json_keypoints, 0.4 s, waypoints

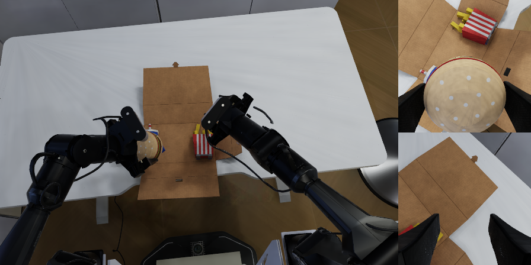R 354 -81 169, 72 38 -58, 64 -68 35, 54. L 265 105 169, 28 -43 -86, -89 -45 -6, 82. Camera 31 -22 854, 36 -2 -93, -7 -100 -1
{"right": {"points": [267.7, -126.5, 239.1, 330.2, -55.6, 156.3, 377.9, -106.2, 182.3]}, "left": {"points": [231.3, 156.6, 271.9, 219.3, 81.9, 165.7, 309.8, 128.1, 171.8]}}

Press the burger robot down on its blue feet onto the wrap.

{"right": {"points": [274.1, -145.8, 238.5, 323.2, -78.2, 144.7, 366.7, -137.5, 154.1]}, "left": {"points": [299.2, 82.4, 232.1, 287.2, 43.7, 115.1, 345.8, 61.6, 119.3]}}
